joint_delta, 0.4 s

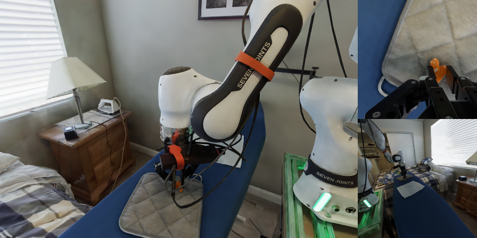R joints 73 8 -42 -144 10 149 71, 404 231 15, 1 1 -100, 74 67 1, 22. Camera 209 596 434, 41 -80 -43, -89 -46 -1

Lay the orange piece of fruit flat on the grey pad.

R498513504508510497492478
